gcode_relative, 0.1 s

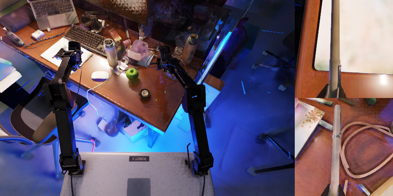R 627 -137 62, 70 6 -71, 10 -100 1, 8. L 582 420 79, 44 45 -78, 85 -49 19, 10. Camera -111 -26 872, 50 -2 -87, 0 -100 2

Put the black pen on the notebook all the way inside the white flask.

T1 G91 G1 X-0.6 Y-0.4 Z2.9 A0.0 B0.0 C0.0 S0.0
T2 G91 G1 X-0.7 Y-0.1 Z3.1 A0.0 B0.0 C0.0 S0.0
